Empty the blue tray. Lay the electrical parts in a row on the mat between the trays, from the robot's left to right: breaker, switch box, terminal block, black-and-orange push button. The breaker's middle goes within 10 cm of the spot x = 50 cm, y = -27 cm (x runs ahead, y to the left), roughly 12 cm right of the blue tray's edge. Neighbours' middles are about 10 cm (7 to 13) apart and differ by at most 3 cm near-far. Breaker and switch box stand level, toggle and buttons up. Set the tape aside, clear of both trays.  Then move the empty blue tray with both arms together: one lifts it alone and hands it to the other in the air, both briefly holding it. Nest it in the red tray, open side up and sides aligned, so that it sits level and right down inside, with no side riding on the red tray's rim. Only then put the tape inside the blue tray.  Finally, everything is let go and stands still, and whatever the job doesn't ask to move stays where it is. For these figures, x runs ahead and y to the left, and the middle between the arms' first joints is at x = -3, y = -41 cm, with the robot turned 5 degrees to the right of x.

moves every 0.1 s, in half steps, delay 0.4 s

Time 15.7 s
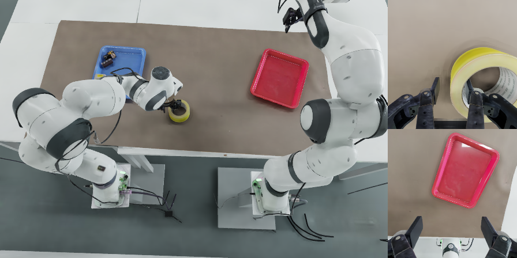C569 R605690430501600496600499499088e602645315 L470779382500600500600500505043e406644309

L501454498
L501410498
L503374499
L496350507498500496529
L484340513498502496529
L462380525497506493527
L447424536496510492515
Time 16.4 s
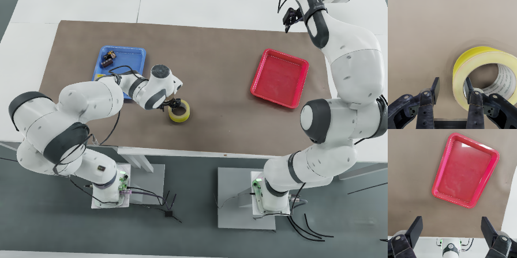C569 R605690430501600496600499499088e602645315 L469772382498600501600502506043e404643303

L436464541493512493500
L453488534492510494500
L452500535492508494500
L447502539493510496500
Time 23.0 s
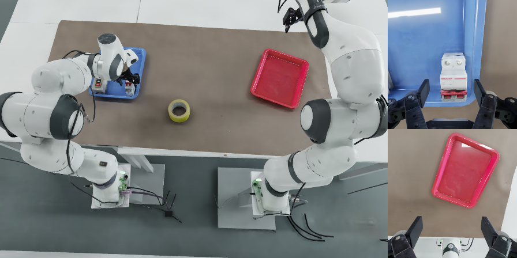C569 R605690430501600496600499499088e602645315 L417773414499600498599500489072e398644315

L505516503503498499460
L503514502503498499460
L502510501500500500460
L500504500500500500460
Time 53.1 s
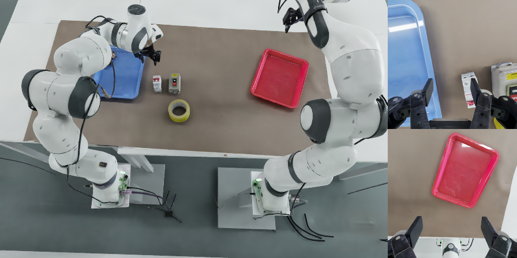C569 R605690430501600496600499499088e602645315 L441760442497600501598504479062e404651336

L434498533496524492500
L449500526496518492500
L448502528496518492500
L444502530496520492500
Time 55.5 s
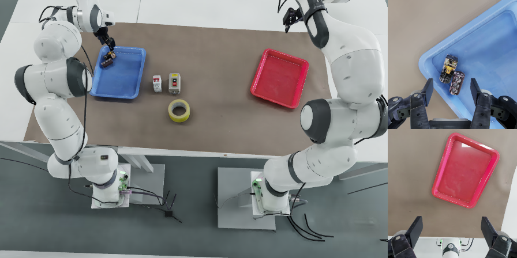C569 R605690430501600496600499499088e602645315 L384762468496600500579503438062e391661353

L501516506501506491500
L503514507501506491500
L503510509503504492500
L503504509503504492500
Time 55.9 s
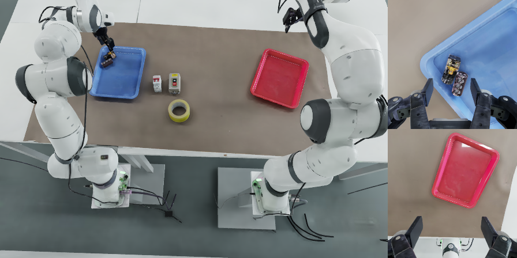C569 R605690430501600496600499499088e602645315 L383764468496600499578503438062e391662354

L503500509504504491500
L503498509504504491500
L504498508504504491500
L504498508503504492500
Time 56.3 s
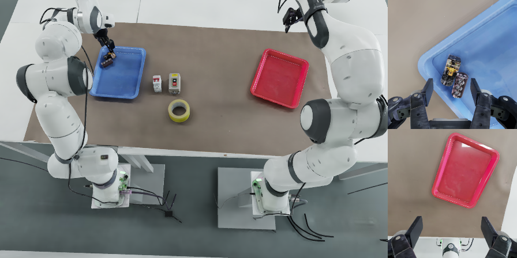C569 R605690430501600496600499499088e602645315 L383766468496600498578502438062e390663355

L504498505503504492500
L502498504501504496500
L503500502
L504500501
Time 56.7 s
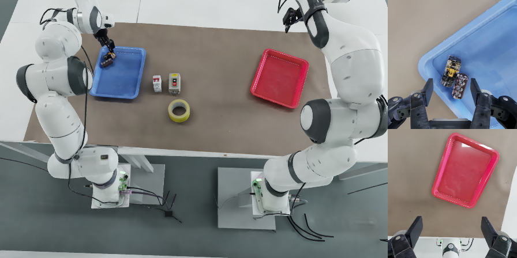C569 R605690430501600496600499499088e602645315 L383765469498600499578501437062e390663355

L506500502
L504500501
hold
hold
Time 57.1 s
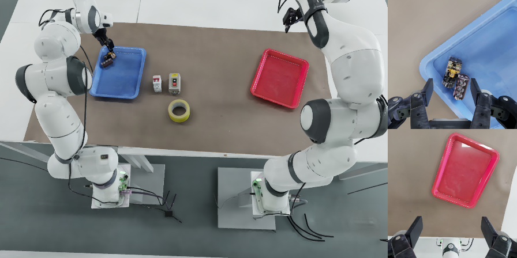C569 R605690430501600496600499499088e602645315 L383765469499600500577500436062e390663355

hold
hold
hold
hold
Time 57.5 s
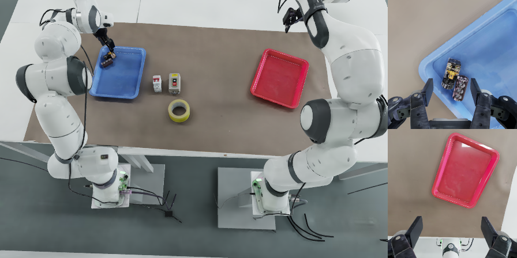C569 R605690430501600496600499499088e602645315 L384765469500600500577500436062e390663355

hold
L501524498500494500500
L500546500500488500500
L502568501500488500500
L501580503503490499500
L502576501503492499500
L501566498504494501500
L501540496503494502500
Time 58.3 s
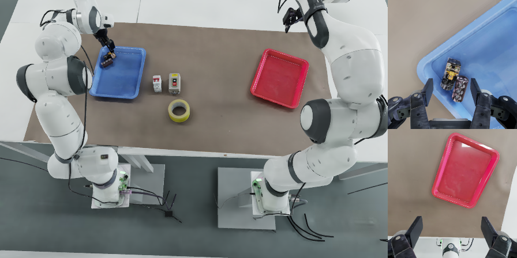C569 R605690430501600496600499499088e602645315 L384769469500600498578499437062e389664357

L501518496503494502500
L499504494503494502500
L501498496503494502500
L501498496503494502500
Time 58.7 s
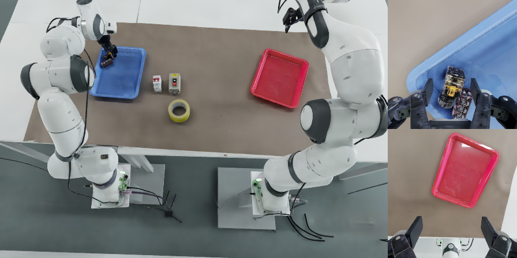C569 R605690430501600496600499499088e602645315 L384780470501600498578498438062e389668360

L501498496503494502500
L499498494503496502460
L500498493502498501460
L499496490502500501460
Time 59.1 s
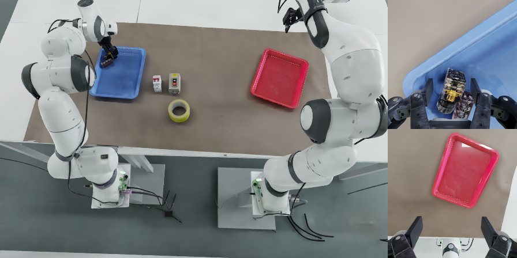C569 R605690430501600496600499499088e602645315 L384781470501600498579498438062e389668361

L499494490501500503460
L500492493501500503470
L498496496499500502472
L497498501499500502472
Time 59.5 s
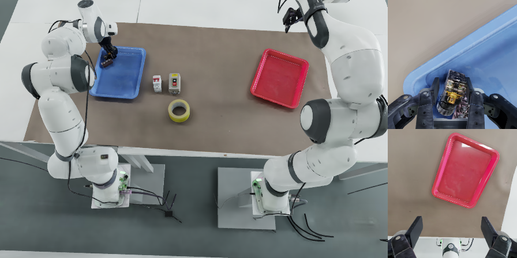C569 R605690430501600496600499499088e602645315 L384782470501600500580499440030e389668360

L496500502500500500472
hold
hold
hold
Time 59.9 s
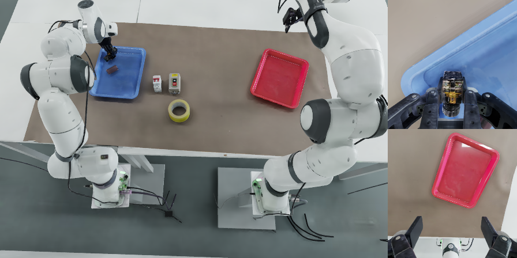C569 R605690430501600496600499499088e602645315 L384781469500600500580500440029e389667359

hold
L501484503
L501466503
L501434503
L500408500
L501394498
L501392498
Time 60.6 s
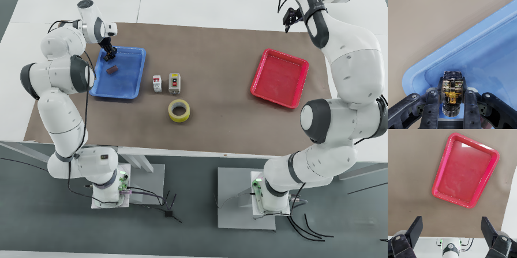C569 R605690430501600496600499499088e602645315 L384780469500600500580500440029e389666358

L503412499
L503434499
L503464502
L503486502
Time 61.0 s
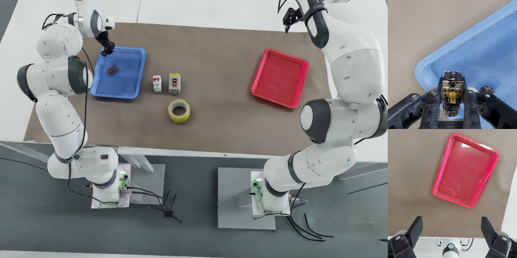C569 R605690430501600496600499499088e602645315 L384766469499600501580501440029e390663355

L502496504
L503500502
L502500504
L502500504
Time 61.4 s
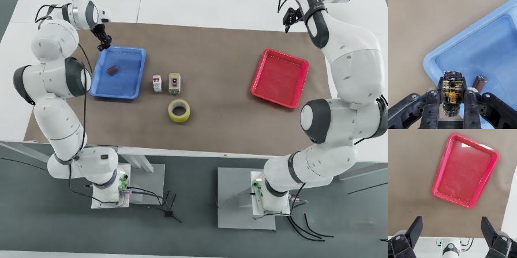C569 R605690430501600496600499499088e602645315 L383758469499600501580501440029e390660352

L504498505
L503500507
L503502507
L503506507
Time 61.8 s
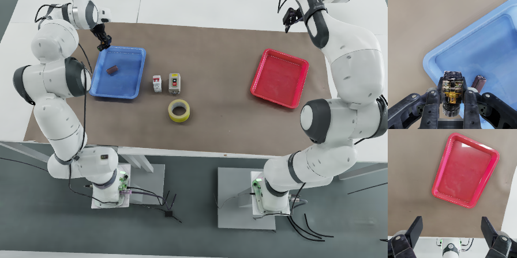C569 R605690430501600496600499499088e602645315 L384758469499600500580501440029e390660352

L503506507
L502504504
hold
hold
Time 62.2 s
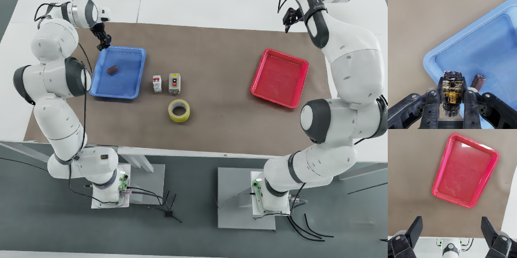C569 R605690430501600496600499499088e602645315 L384757469500600500580500440029e390661353

hold
hold
hold
hold
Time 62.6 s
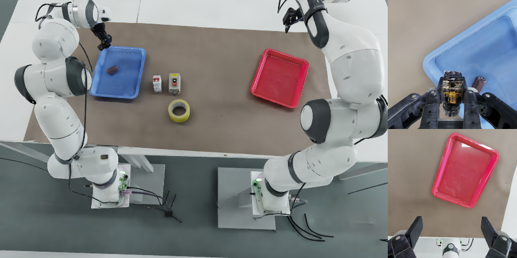C569 R605690430501600496600499499088e602645315 L384758470500600500580500440028e390662353

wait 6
L523498491500498500490
L546498485500494500490
L571500477499490502490
L588500470501486503490
L592498463501484503490
L593498461502482504490
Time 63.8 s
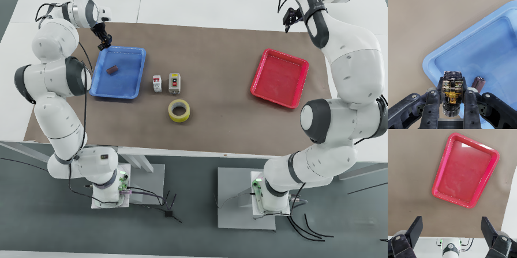C569 R605690430501600496600499499088e602645315 L387758470501600500580499440028e391661353

L589498461502480504490
L588498463504480505490
L563500470504484505490
L562502472504484505490
